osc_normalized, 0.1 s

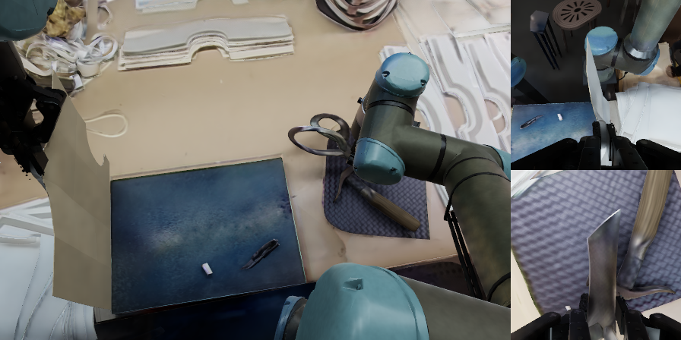R 416 -307 74, -1 0 -100, -80 60 0, 31. L 334 203 466, -44 3 -90, 8 100 0, 9. Camera 114 -23 899, 35 -6 -94, -18 -98 0

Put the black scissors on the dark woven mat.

[-0.083, -0.132, -0.002, 0.001, 0.001, -0.192, 1.00, 0.000, 0.000, 0.000, 0.000, 0.000, 0.000, 1.00]
